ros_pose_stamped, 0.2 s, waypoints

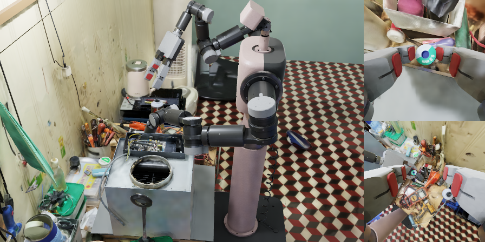R 514 -136 396, 43 38 -82, 51 -85 -13, 106. L 549 47 52, 29 -40 -87, -95 -22 -22, 49. Camera 123 1552 1344, 12 -82 -56, -99 -14 0
right_pose: {position: {x: 0.5144, y: -0.1361, z: 0.3958}, orientation: {x: -0.925, y: -0.233, z: -0.267, w: 0.139}}
right_gripper: {position: 0.1060}
left_pose: {position: {x: 0.5489, y: 0.0470, z: 0.0521}, orientation: {x: 0.740, y: -0.622, z: 0.248, w: 0.061}}
left_gripper: {position: 0.0493}

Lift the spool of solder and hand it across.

right_pose: {position: {x: 0.5145, y: -0.1362, z: 0.3957}, orientation: {x: -0.925, y: -0.233, z: -0.267, w: 0.138}}
left_pose: {position: {x: 0.5502, y: 0.0470, z: 0.0533}, orientation: {x: 0.739, y: -0.623, z: 0.248, w: 0.060}}
left_gripper: {position: 0.0487}
